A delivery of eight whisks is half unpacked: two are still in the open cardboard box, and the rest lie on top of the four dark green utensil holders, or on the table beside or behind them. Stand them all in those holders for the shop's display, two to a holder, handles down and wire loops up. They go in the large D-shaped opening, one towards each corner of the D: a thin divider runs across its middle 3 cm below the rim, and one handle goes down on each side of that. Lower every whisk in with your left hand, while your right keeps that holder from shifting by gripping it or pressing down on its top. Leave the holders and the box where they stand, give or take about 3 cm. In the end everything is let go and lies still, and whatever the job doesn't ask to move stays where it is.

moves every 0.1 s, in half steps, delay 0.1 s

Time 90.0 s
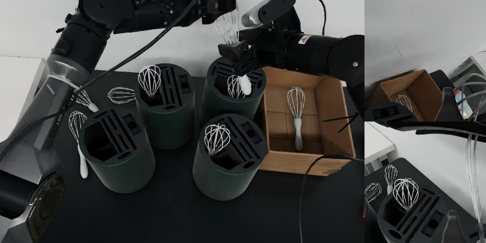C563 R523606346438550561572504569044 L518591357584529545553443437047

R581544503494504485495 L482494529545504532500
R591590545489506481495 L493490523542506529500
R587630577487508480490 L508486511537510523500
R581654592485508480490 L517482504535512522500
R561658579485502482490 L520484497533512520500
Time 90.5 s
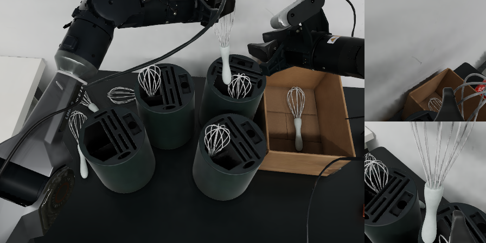C563 R539613352445554564576500565034 L519593361581534547557471423047

R543652563486498484490 L518490498531510518500
R523632535486494488490 L510500501524506513500
R506612515487494492490 L501510506517504508500
R503582504489494495490 L491510509513500504500
R504564497492496497492 L485502510510496501500
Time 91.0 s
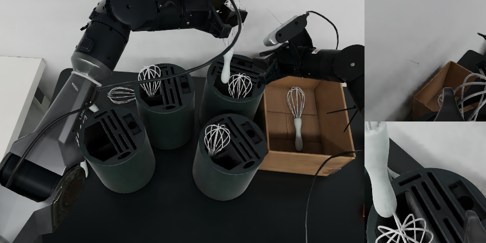C563 R545637362449562560576499565013 L525598359582537543551487415047

R503550496492498497494 L485486510510494497500
R506542497492498497495 L485470506509494495500
R506536497494498497495 L484458504509494495500
R503536496492498497500 L484456502509494495500
R503536496492498497500 L484460502509496495500
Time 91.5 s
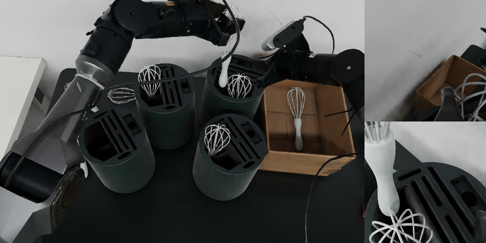C563 R545639362449562560575499566000 L525602360582538544551488415047

R503536496492498497500 L484460502510496497500
R503536496492498497505 L484462504508494497500
R505538495492498497500 L484464504508494497500
R503536496492498497500 L484462504508494497500
R503536496492498497500 L484462504510496497500
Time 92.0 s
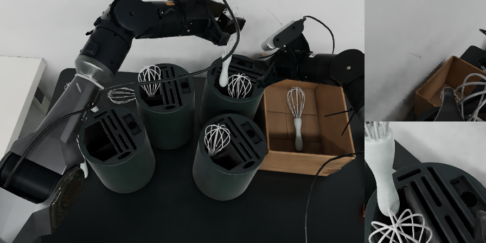C563 R545639362449562560575499566000 L525601360582537544551488415047

R503536496492498497500 L484462504510496497500
R503536496492498497500 L484462504510496497500
R503536496492498497500 L484462504508494497500
R503536496492498497500 L484462504508494497500
R503532496494498497500 L484462504510496497500
R503524496494498497500 L484462504510496497500
R503514496 L484462504510496497500
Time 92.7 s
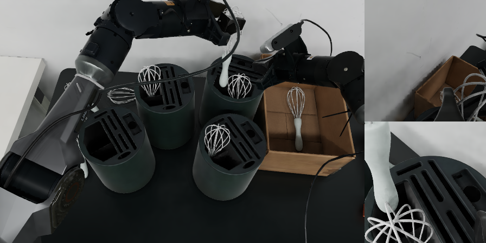C563 R545642361449563558575500566000 L525601360582537544551488415047

R503508496 L482462504510494497500
R501506496 L484462504510494497500
R501506496 L484462504510496497500
R503506496 L484464504508496497500
R503506496 L484464504508496497500
R501506496 L484464504508496497500
R502504498 L484464504508496497500
R504504497 L484466504508496497500
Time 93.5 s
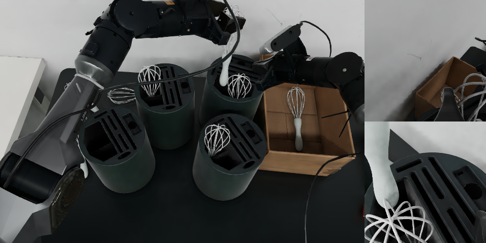C563 R545643361449564558575500566000 L525601360582537544551488415047

R504504497 L484466504508496497500
R502504498 L484466504508496497500
R502504498 L484468504508496497500
R502504498 L484468504508496497500
R504504497 L484468504508496497500
R504504497 L484468504508496497500
R502504498 L484468504508496497500
R502504498 L484466504508496497500
R504504497 L484468504508496497500
R504504497 L486470502508496497500
R502504498 L486468502508496497500
R502504498 L486470502506496497500
R504504497 L488474504506496497500
R502504498 L488474504506496497500
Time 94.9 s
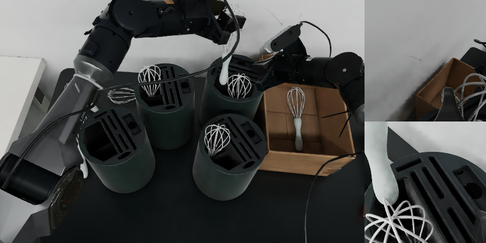C563 R545643361449564558575500566000 L525600360582536544551489415047

R502504498 L488474504506496497500
R504506497 L486474504506496497500
R504506497 L486474504506496497500
R504510497 L486474504506496497500
R504516497 L488474504506496497500
R502520498 L488476504506496497500
R502520500 L490478503504496497500
R502520500 L490480503
R502520502 L490482503
R502522500 L490480503504498499500
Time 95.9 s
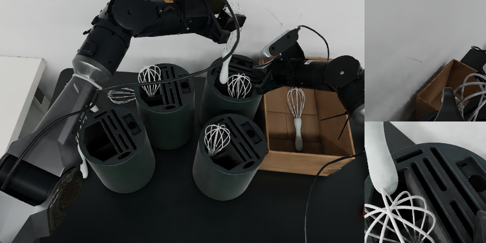C563 R545646361450565557575500566000 L525599360582536545551489415047

R502522500 L488478504506498501500
R504522497 L490488503506498501500
R504522497 L492504501
R505528495 L492520501
R505532493 L492528501
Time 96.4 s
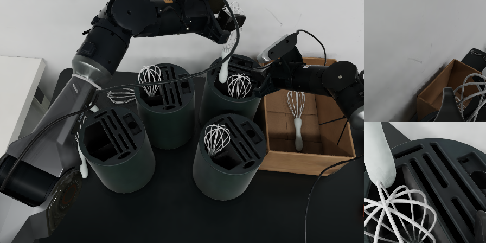C563 R545648361449563558575500566000 L524599359582536545551491415047

R505532493 L498540498504502499500
R505532493 L501550494504504497500
R505534493494498499500 L509562489504508497500
R505534491494498497500 L512574486504510497500
R505534491494498497500 L512576484506516497500
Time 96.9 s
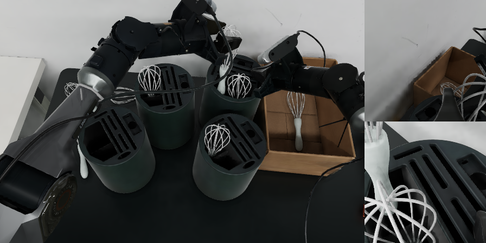C563 R545648361449562559575499566000 L525613357583536542548490413047

R505536491494498497500 L514578482506522497500
R505536491494498497500 L509576491504524497500
R505538491494500497500 L503582496502524498500
R505538491494500497500 L496576501500520498500
R505538491492498497500 L493568505498514498500
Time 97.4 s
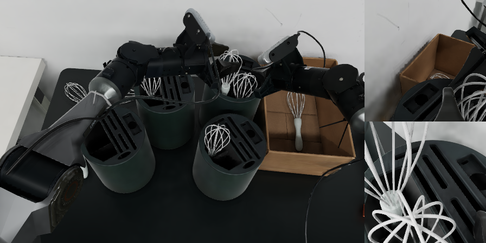C563 R545648361449561560575499566000 L527627355589533532536493407047

R505540489491498495500 L496554503498510498500
R505540489491498495500 L498542500498508498500
R505540489492498497500 L497528496498508498500
R505542489492498497500 L497522494498508498500
R505542489491498495500 L497518494496506501500
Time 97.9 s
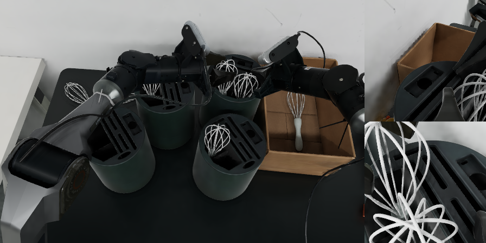C563 R545648361449561560575499566000 L527636356590533528531493405047

R505544489491498495500 L497516496
R505544489491498495500 L497514496496504499517
R505544489491498495500 L497514496498504500517
R505530491491498495500 L497514496498504500509
R503514494491498495500 L497512496
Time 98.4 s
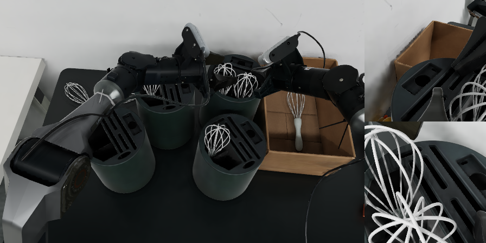C563 R545648361449561560575499566000 L527637355591533526530493405063

R501484496492498497500 L497510496
R502456498494498497500 L497510496
R500460498 L497512496
R500474498 L497510496
R499488496 L497510496
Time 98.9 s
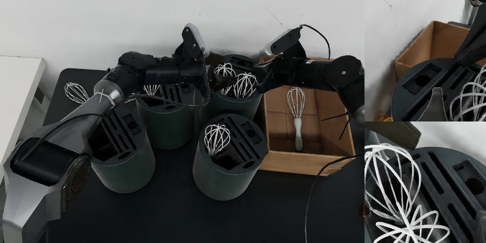C563 R545645361450564558576501565000 L527637355591533526530493405063

R499492496 L497510496
R500490498 L497510496
R500490498 L497510496
R500490498 L496510499
R500492498 L496506501
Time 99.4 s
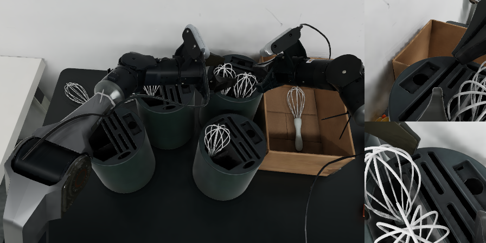C563 R545644361450564558576501565000 L527638355591533525529493405063

R500492498 L496502503
R500494498
R500494498
R500494498
R500494498
R500494498
R500494498
R500494498
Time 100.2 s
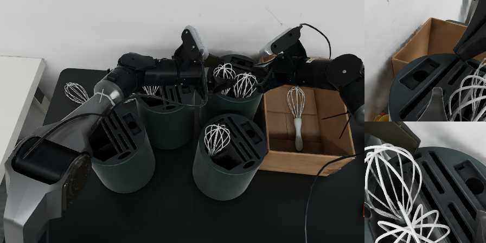C563 R545644361449565557575500566000 L527639355591533525529492405063

R500494500
R500494500
R500490500 L498488498
R500488500 L496480499
R502476500 L489444493
R506464501 L481408490
R535458507498514500500 L475376479497496506500
R564458512494526501500 L474360471492490513500
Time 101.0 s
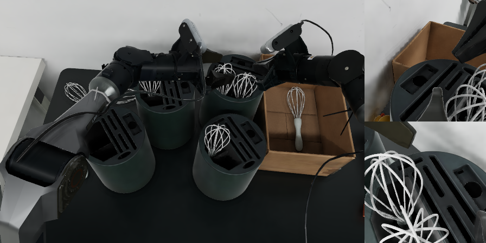C563 R546641361450565557575500566000 L525632355591534524529490405063

R584482509488536500514 L479380462484482518507
R591504504482538498511 L484404458479476521507
R582532493475536497520 L490426455474470520507
R571550487471536496514 L496438452474468518505
R560566478467536494520 L496440454474462514500
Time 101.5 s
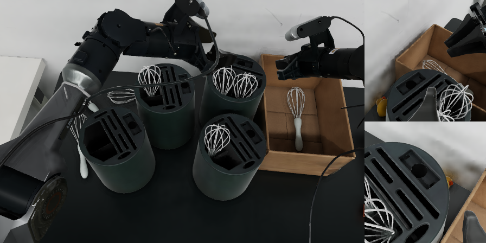C563 R563641361467573559590505544025 L521610347581550531546480413074

R555580473463536495514 L494440458475458509500
R554590467461538493512 L491440461476452503500
R552596463460538491506 L489440461478450499500
R549600459460538487500 L489440463479446495500
R545600458462538485500 L489438463481444490500
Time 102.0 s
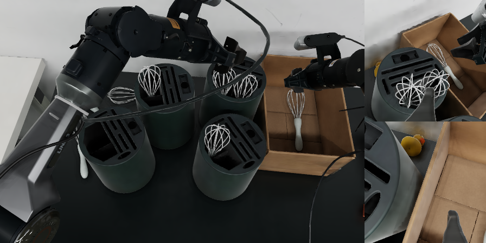C563 R573653356484586548598508520043 L520602340567561542569469434074

R541598456465536480500 L487438463484442484500
R537596457467532476500 L485436464485442478500
R530590456469528476500 L486436468486444474500
R526584456470526474500 L486440470488448473500
R519572461477520477500 L487446476493456475500
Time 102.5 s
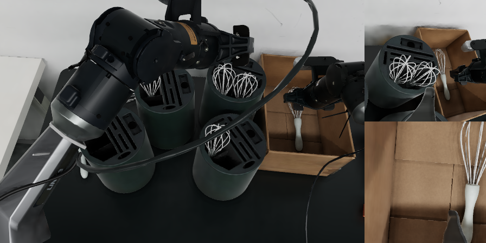C563 R581668347507595529600494495043 L518593333553563557584454472074

R514564466481516478500 L487450480497462476500
R507550473486510486500 L490458485502474482500
R503540479489508489500 L492464489504482487500
R500528486491504493500 L495470493505492493500
R500522488494502497500 L497476496505496495500
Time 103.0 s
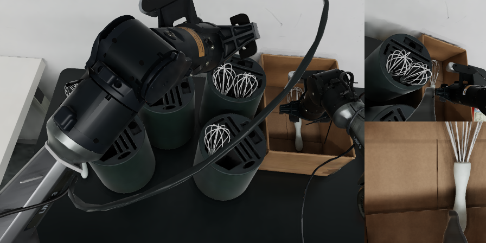C563 R583676342520596519598482487043 L516588330546561564583444494074

R499516492 L499476496508498497500
R499514494 L500478498508500497500
R499514494 L500480498508500497500
R499514494 L500480498508500497500
R497514494 L500480498508500497500
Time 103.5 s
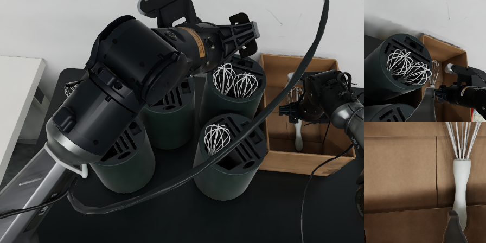C563 R583677342521596518597482487043 L516588330546561565582444495074

R499514494 L500480498508500497500
R499512494 L500480498508500499500
R499508496 L500480498508500499500
R499508496 L500480498508500497500
R499506496 L500482498506500497500
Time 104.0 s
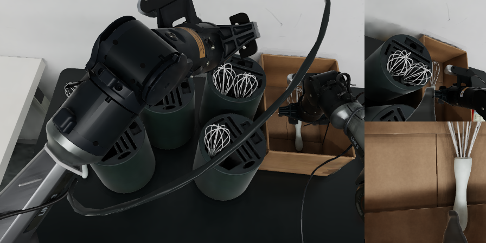C563 R583678342521596517597481487043 L516588330545561565583444495074

R499506496 L500482498506500497500
R498506498 L502484500506502497500
R500506498 L502484500506502497500
R500506498 L500484500506500497500
R498506498 L502484498506500497500
R500506498 L502484500506500497500
R500506498 L502484500506502497500
R500506498 L502484500506502497500
R500506498 L500484500506500497500
R505496507501498496500 L500484500506500497500
R512484517505496493500 L502484500506500497500
R517448536513494488500 L502484500506500497500
R519416552520492485500 L500484500506500497500
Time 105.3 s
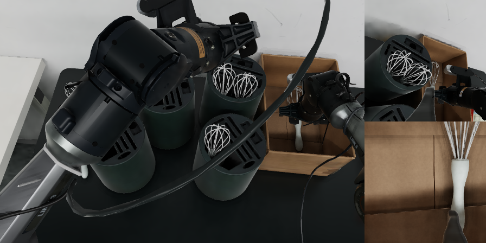C563 R585677343523596518597479487043 L516587330546561565583444495074

R508474531507494493500 L502484498506502497500
R494546503488498504500 L502484498506502497500
R493604481477500507500 L500484500506500497500
R496630472471504510500 L500484500506500497500
R501612478479504509500 L500484500506500497500
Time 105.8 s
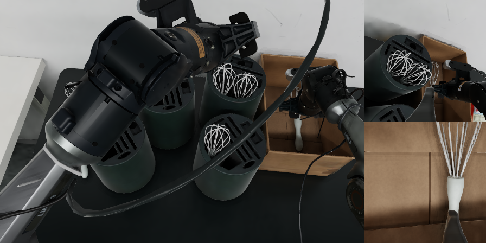C563 R585681346525595517597477490043 L516587330546561565583444495074

R510590485485504506500 L502484498506502497500
R511560494493502505500 L502484500506500497500
R508542501 L500484500506500497500
R505524505501500504500 L502484500506500497500
R503514506 L502484500506502497500
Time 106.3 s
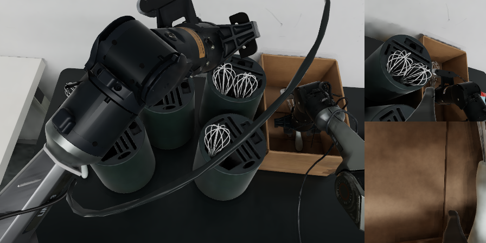C563 R587697342523597506597478490043 L516587330546561565583444495074

R501508504 L500484500506502497500
R501504506 L500484500506500497500
R501500508503500504495 L502484498506500497500
R499500508503500504495 L502484498506502497500
R499498508503500504490 L500484500506502497500
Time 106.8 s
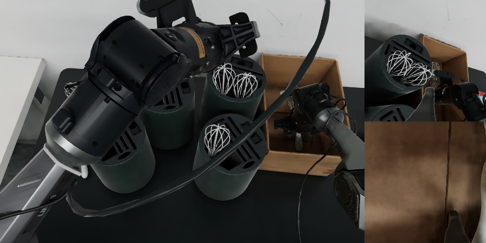C563 R587699342523597505597478491040 L516587330546561565583444495074

R499498508503500504490 L500484500506500497500
R499498506503500504490 L502484500506500497500
R501498506502500502490 L502484498506500497500
R501498506502500502490 L502484498506500497500
R501498506502502502490 L502484500506502497500
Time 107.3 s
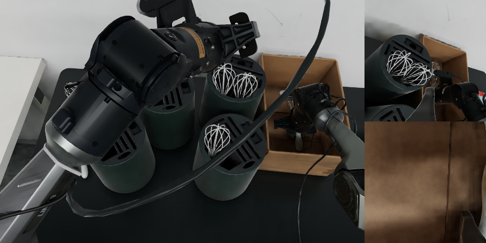C563 R587699342523597506597478491020 L516587330546561565582444495074

R501498504502502502490 L500484500506502497500
R501498506502500502492 L500484500506500497500
R501498504502500502494 L502484498506502497500
R501498504502500502495 L502484498506502497500
R501498504502500502495 L500484500506500497500
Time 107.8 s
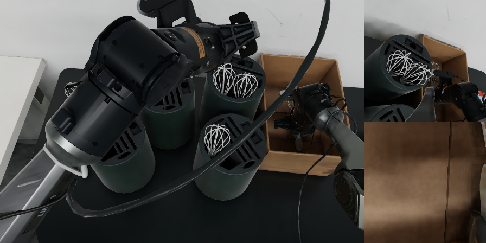C563 R587699342523597506597478491009 L516587330546561565582444495074

R501498504502500502495 L500484500506500497500
R501498504502500502495 L500484500506500497500
R501498504502500502505 L500484500506502497500
R501498504 L500484500506502497500
R501500504 L500486500506500499500
R501500504 L502488500506502499500
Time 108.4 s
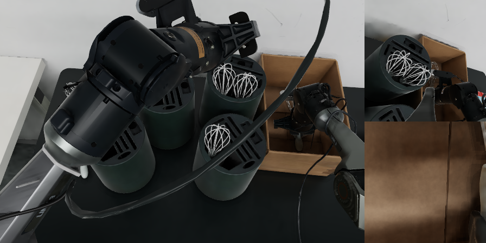C563 R587699342522597506597478490009 L516587329546560565582443495074

R501498504 L502488500
R501498504 L502488500
R501498504 L502488500
R501500504 L502488500
L502488500
L502490500
R501498504 L502492500
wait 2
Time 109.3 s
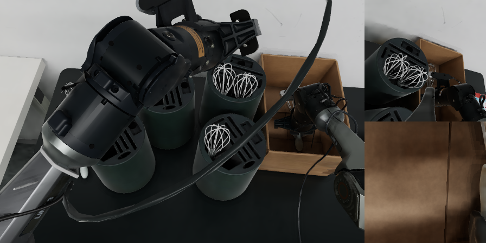C563 R587699342522597506597478490009 L516585329546559566582443493074

hold
R499492504
R496486503
R494464501504498499500
R490442499504496497500
R489406493507488489500
R488382487506480483500
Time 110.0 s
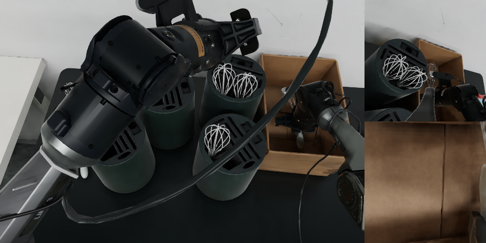C563 R587694343522597509597479491009 L516585329547558567582443492074

R493362475507470473500
R496348468508464467500
R484350468518474485500
R468356472529486508500
R430370477536490531500
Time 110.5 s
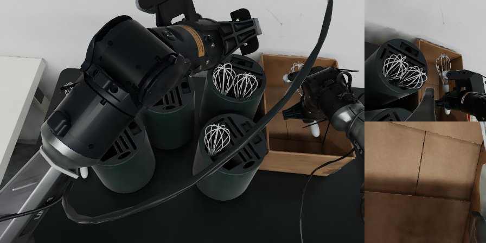C563 R585666340530592524595468506009 L516585329547558567582443492074

R401382483540490545500
R381392483544476541500
R371396483546464530500
R374404480548452514500
R382408479549446502500
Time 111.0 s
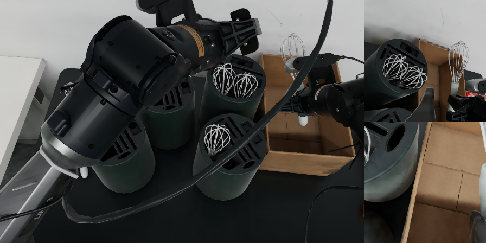C563 R566643337502585553598489514009 L516585329547558567582443492074

R396416473548446494500
R405420466545450492500
R423432464539458491500
R435442464531466494500
R454458472522476495500
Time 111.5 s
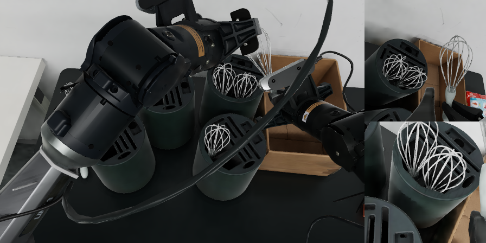C563 R547629332482565574588477542009 L516585329547558567582443492074

R467470478516484496500
R480482486508490499500
R487488492504494499500
R491490495
R491492495
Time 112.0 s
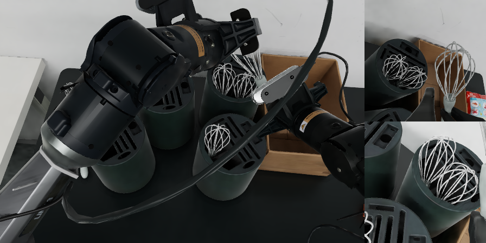C563 R543625329476560577583471548009 L516585329547558567582443492074

R493492495
R493492495
R493492495
R493492495
R493490495
R493492495
R496496497
R496498499
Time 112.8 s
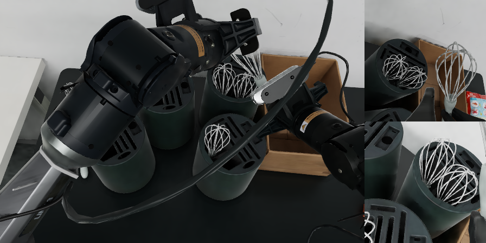C563 R543624329476559577583471548009 L516585329547558567582443492074

R496498499
R496498499
R496498499
R496498499
R498498498
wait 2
L503492510499498494500
L508484517500498486500
L515516518489500489500
L520554515477500493500
L537574539479500495500
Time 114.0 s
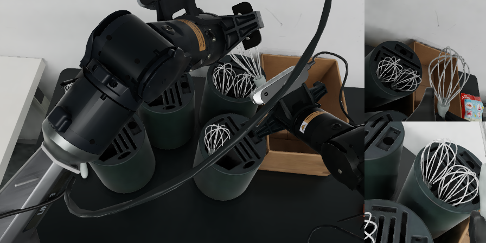C563 R542624329476559577583472548009 L517584331549557566580440493074

L552582560488500498500
L549568562494500497500
L541550553
L525524535501498494500
L515508524501498494500
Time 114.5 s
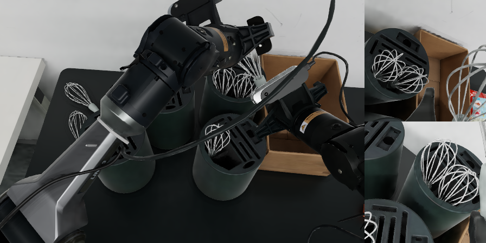C563 R542624329476559577583472548009 L526600340548563561580441497074

L508500515501498494500
L503498510
L501498508499498496495
L501498506499498496495
L501500506499498496490
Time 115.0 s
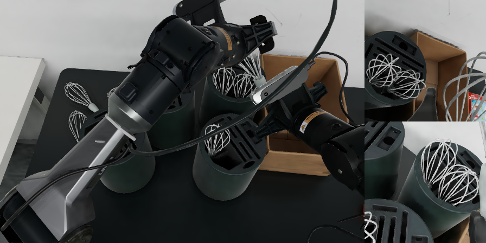C563 R542624329476559577583472548009 L527600341549562561580440497071

L501502506499498496490
L501502506499498496490
L501502504497498496490
L501502504497500496490
L501502504499500496490
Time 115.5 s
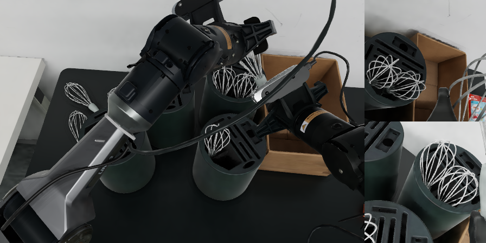C563 R542623329476559577583472548009 L527600342549562562580440497051

R498504498 L503500504499500496490
R498504498 L504500503499500496490
L504500503499500496490
L503500504499500496495
L504500503499500496495
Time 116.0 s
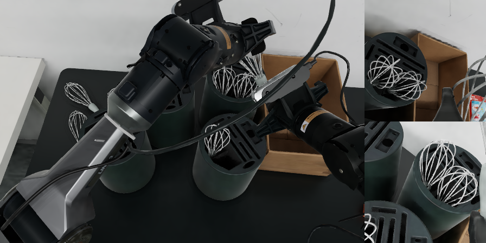C563 R542623329476559577583472548009 L527600342549562562580440497049

L504500503499500496495
L504500501499500496505
R498502498 L504500503
L503500504
L503500504
L504500503
L504500503
L504500501
L504500503
L503500504
L503500504
L504500503
L504500503
R498502500500500500536 L504500501
R498502500500500500536 L504500501
R504502501500502502523 L503500504
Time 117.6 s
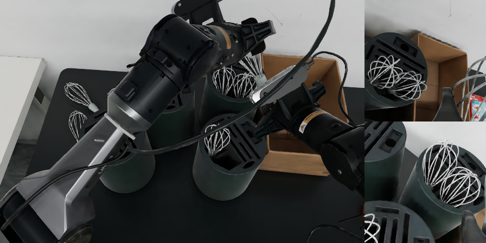C563 R541623328475559577582472549031 L527600342549562562580440497049

R513502504 L503500504
R513500506 L503500504
R513498506 L504500503
R513496506 L504500501
R515494504 L503500506504500499500
R516490500 L503500510508498503500
R520482485 L504498518522498511500
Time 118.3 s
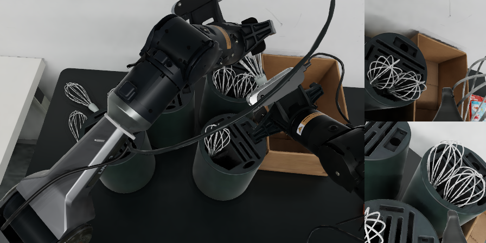C563 R540624328474559576582471550044 L527600342549562562580440497049

R525478475 L503494524533498522500
R531482464493506505500 L500480512544502530500
R535488459487504508500 L494464501549504538500
R537510461476502515500 L486454470543508539500
R542530466466500521500 L478440442537510537500
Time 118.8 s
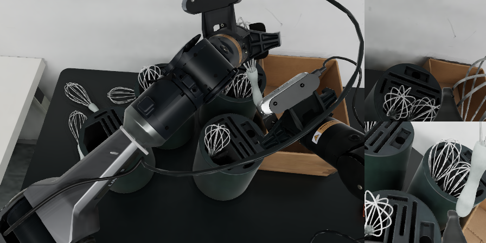C563 R543619321472560575582474551044 L527599344538554575590461483049

R538546469461494525495 L477436418528510529500
R534554467462490529495 L479442406521508521500
R521556475466484535490 L487458403514504512500
R510558483469480540490 L493470404509502507500
R494560489472478550490 L503496413506504511500
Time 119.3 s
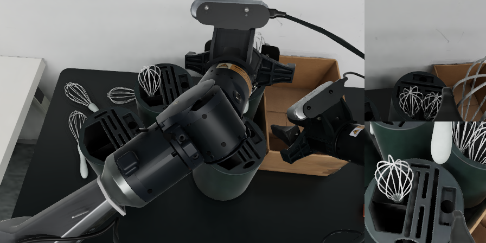C563 R548628313452569555578505563032 L526587324536546581593483469049

R484564488473478558490 L510520420506504517500
R478552489480480561490 L517538431512508527500
R476540489486484562490 L520546439517512534500
R483532494495490551490 L516546453518512532500
R490530501497494541492 L510544466517510524500
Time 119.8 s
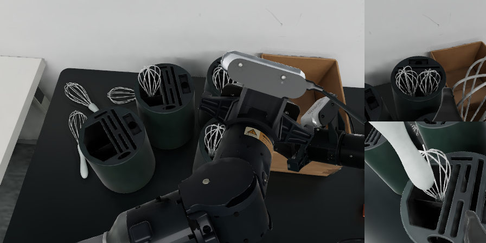C563 R543638311424553539562536570015 L530593310534546582592502461049

R501528506499500526494 L500532484512504513500
R507526505498502516495 L497522494506502503500
R509516505497504510495 L498508498
R511508505495504507500 L498498498
R511504505495504507500 L498494498
